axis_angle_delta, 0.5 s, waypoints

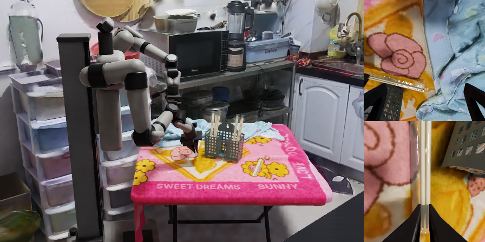R 379 59 48, 30 18 -94, 92 -30 24, 9. L 291 227 200, -1 1 -100, -1 100 1, 89. Camera 37 -1744 871, 14 93 -34, 99 -15 0

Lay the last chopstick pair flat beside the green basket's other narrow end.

right position: 0.0 -0.1 -1.4; rotation: -0.32 -0.94 0.12 0.2; gripper: 0.0
left position: 0.0 0.0 0.0; rotation: 0.51 -0.08 0.85 0.3; gripper: 8.9
